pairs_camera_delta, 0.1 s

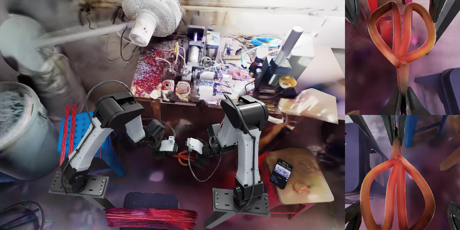R 91 199 1017, -66 34 67, 17 -80 58, 97. L -10 197 1027, 66 51 55, -17 81 -56, 8. Camera 838, 3 -56 -83

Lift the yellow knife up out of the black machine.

R: position x=+38 y=-25 z=-20 rotation rx=-0.2 ry=+3.7 rz=-0.9 grip=-12 | L: position x=-40 y=-9 z=+20 rotation rx=-2.1 ry=-7.5 rz=-5.5 grip=-8
